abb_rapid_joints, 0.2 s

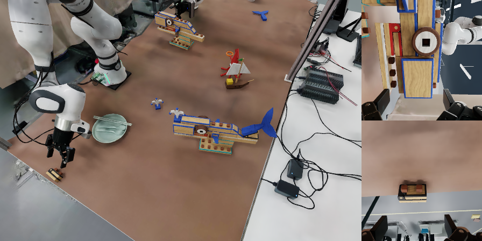R joints -72 22 -1 -126 -123 162 -40, 187 -1124 90, -5 -70 -71, 100 -7 0, 88. L joints 1 28 -44 -169 -118 103 106, 49 105 145, -24 -97 -1, 1 -1 100, 84. Camera 838 -1160 901, -28 50 -82, 88 48 -1
T_ROB_R: MoveAbsJ [-71.8,21.6,-0.9,-125.9,-123.1,161.8,-39.7], vmax, fine, tool0;
T_ROB_R: g_MoveTo 87.7;
T_ROB_L: MoveAbsJ [0.8,27.8,-43.7,-168.6,-118.1,103.5,105.9], vmax, fine, tool0;
T_ROB_L: g_MoveTo 83.6;

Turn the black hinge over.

T_ROB_R: MoveAbsJ [-73.3,26.3,-0.2,-123.0,-128.4,160.8,-34.6], vmax, fine, tool0;
T_ROB_R: g_MoveTo 88.2;
T_ROB_L: g_MoveTo 83.8;
